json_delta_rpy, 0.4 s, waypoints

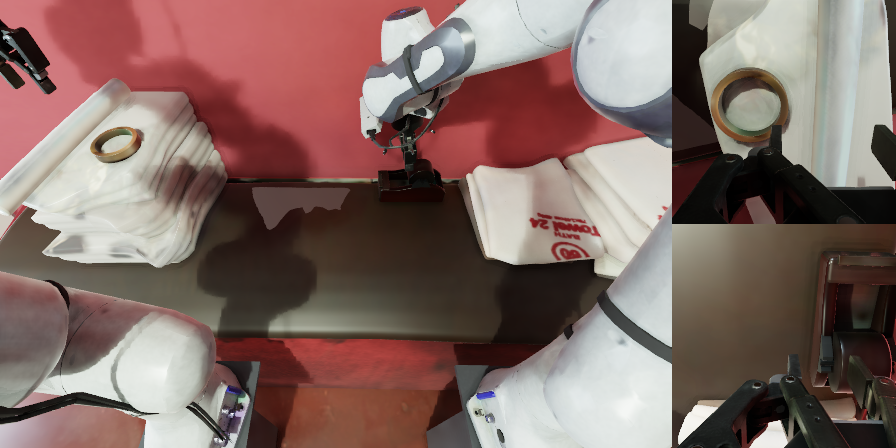R 530 -135 182, 0 -18 -98, 100 0 0, 40. L 418 582 449, 6 -1 -100, 25 97 1, 66. Camera -117 28 728, 63 3 -78, 2 -100 -2

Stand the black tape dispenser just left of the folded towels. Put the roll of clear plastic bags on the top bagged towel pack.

{"right": {"position": {"x": 2.3, "y": 0.9, "z": -2.0}, "rotation": {"roll": -0.1, "pitch": 0.0, "yaw": 0.0}, "grip": 0.45}, "left": {"position": {"x": 0.8, "y": 0.0, "z": 1.4}, "rotation": {"roll": 0.1, "pitch": -0.1, "yaw": -0.1}}}
